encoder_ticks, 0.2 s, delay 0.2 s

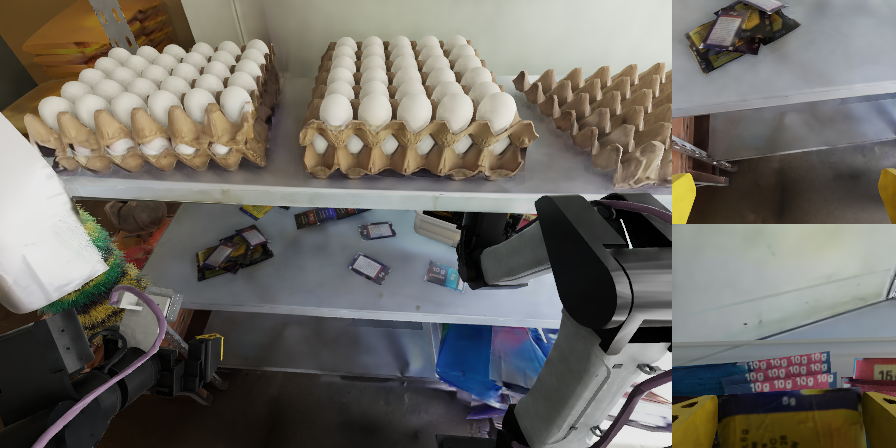R joints 4 106 39 52 31 6, 436 -381 113, 75 -62 -23, -63 -78 3, 72. L joints 31 38 31 -41 26 26, 223 232 146, 71 -23 -66, -31 -95 0, 93. Camera -4 5 598, 68 -6 -73, -14 -99 -4
2098,3256,2491,2638,2396,2122,72,2397,2476,2397,1587,2348,2347,93

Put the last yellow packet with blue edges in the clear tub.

2091,3268,2499,2611,2377,2142,94,2397,2476,2397,1587,2348,2347,94
